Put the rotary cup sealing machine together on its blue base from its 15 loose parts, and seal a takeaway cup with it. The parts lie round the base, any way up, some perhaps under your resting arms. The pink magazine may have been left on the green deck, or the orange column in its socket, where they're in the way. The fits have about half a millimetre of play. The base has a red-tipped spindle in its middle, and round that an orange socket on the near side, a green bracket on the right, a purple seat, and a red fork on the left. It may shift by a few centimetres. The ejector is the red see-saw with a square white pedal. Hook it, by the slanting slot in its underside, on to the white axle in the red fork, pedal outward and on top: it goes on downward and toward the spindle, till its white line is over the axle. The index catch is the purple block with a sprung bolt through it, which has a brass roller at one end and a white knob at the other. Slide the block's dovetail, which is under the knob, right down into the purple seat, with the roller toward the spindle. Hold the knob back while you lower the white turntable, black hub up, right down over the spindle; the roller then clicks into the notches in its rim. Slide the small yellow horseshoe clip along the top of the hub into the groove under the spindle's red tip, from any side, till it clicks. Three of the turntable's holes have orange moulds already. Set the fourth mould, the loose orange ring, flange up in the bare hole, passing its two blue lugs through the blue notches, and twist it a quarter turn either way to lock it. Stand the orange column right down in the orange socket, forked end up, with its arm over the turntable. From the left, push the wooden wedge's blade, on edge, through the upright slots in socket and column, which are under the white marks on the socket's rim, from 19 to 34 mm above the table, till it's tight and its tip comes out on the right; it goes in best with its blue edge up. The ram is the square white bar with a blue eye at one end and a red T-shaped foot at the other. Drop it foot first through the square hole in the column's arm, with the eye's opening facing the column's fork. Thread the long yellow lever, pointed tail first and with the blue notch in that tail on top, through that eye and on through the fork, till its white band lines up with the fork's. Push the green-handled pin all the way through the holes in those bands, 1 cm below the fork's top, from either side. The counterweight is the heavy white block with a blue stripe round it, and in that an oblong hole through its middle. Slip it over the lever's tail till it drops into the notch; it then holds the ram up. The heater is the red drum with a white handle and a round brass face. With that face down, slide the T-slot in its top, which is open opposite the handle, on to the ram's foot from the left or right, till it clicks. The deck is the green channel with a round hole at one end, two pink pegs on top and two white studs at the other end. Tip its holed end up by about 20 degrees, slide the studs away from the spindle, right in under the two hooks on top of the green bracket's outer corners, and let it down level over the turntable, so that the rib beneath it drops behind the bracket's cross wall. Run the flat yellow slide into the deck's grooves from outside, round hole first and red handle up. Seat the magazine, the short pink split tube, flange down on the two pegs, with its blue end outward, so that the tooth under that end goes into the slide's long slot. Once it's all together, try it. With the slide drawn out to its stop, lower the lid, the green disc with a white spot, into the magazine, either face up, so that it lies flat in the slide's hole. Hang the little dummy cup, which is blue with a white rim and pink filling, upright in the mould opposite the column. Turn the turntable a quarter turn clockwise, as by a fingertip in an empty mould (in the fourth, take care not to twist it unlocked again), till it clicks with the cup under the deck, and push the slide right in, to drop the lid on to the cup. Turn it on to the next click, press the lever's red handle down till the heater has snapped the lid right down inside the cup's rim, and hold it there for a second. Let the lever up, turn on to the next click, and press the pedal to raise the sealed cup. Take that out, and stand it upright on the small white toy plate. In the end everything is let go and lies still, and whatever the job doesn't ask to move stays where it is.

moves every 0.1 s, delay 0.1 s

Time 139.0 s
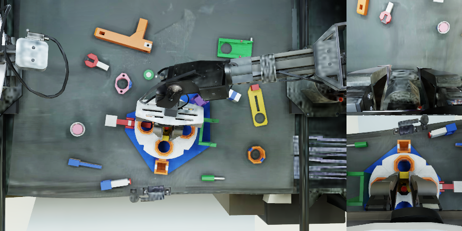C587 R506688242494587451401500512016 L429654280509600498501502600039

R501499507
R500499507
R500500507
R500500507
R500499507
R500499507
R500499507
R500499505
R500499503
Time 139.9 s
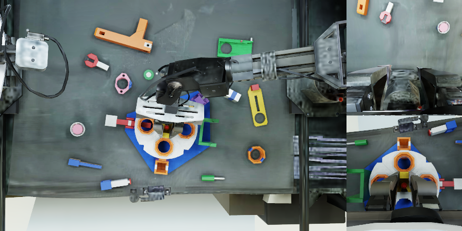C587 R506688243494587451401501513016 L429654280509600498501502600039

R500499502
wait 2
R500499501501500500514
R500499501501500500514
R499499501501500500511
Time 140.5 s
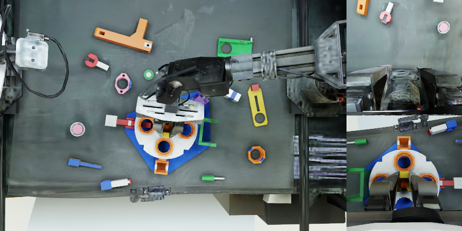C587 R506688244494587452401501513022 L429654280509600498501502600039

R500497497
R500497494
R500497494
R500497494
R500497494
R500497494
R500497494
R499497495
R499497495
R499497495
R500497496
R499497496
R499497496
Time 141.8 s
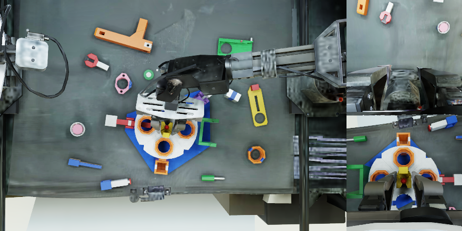C587 R507688245495588452401501513028 L429654280509600498501502600039

R499497496
R499498496
R499498496
R499498496
R500484503
R502472509
R500465514499500502500
R498465516
R501476510500501501500
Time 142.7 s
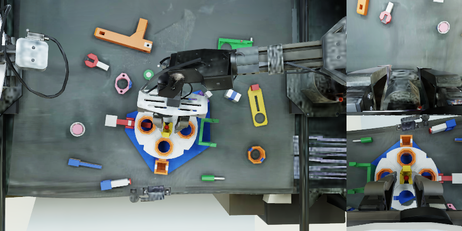C587 R508680248496587452401502512028 L429654280509600498501502600039

R505484501501500500500
R515493488503499499505
R523500479506498497505
R522503479505497497500
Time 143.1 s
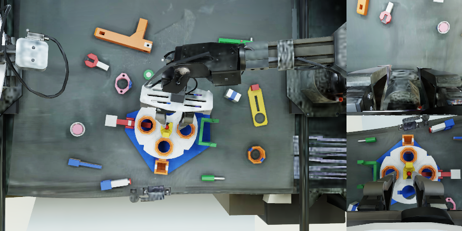C587 R511678248497589454401504513031 L429654280509600498501502600039

R525505478505497497505
R528507480507498497505
R530508479507498497500
R533508477508496498505
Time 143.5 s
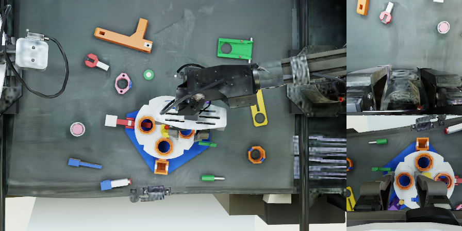C587 R520679241503592460401507511037 L429654280509600498501502600039

R536509479508497498505
R534509482508497498500
R535510484508497498505
R537511486509497499505
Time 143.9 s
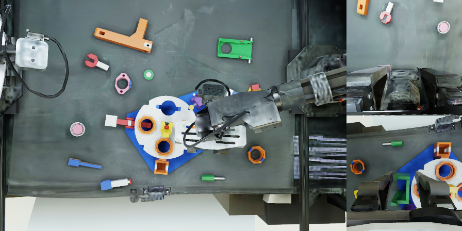C587 R532682234506595469401509508042 L429654280509600498501502600039

R536510488509497499500
R538511489509496500506
R539511492509496501506
R538511493509496501500
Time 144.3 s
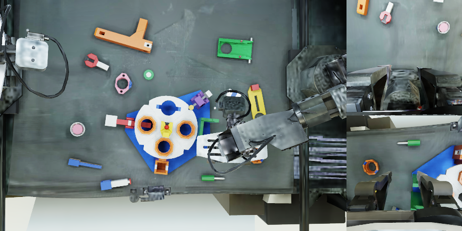C587 R545685229508598480401509506049 L429654280509600498501502600039

R539512495509495502506
R540513498509495503506
R537512499509495503500
R533513501508495503507
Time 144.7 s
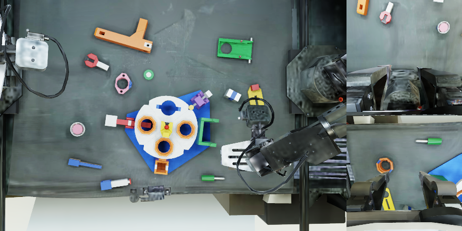C587 R559688228505600491400505502057 L429654280509600498501502600039

R529514503507495502506
R524513503506496502500
R519512503505497502500
R514510503504498501500
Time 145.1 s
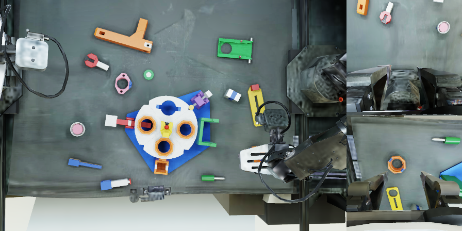C587 R568691228501600498400501498062 L429654280509600498501502600039

R509511503503498501500
R506512503
R505513502
R504513502
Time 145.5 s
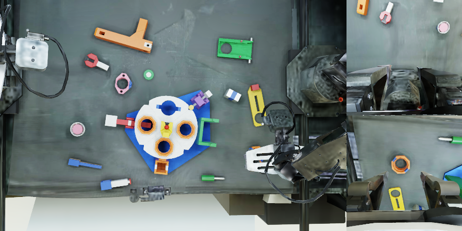C587 R570693228500600499400500496062 L429654280509600498501502600039

R504513502
R505514502
R505512502503499499500
R504509502
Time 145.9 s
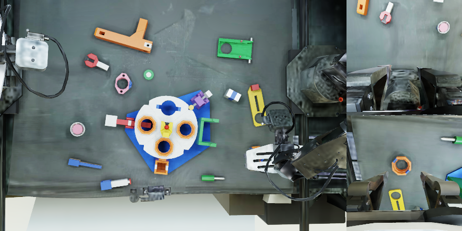C587 R570695228499600499400499496062 L429654280509600498501502600039

R503507503
R503506502
R502506502
R502506502
R502506502
R502506502
R502506502
R502506502
R502506502
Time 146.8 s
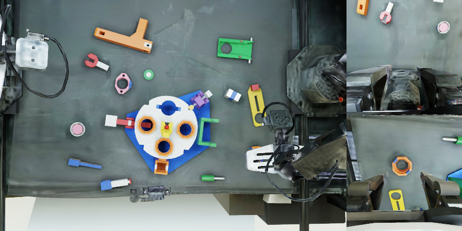C587 R571696228499600500400499496062 L429654280509600498501502600039

R502504502
R502504501
R502504501
R502504501
R502504501
R502503501
R502502501
R501502501
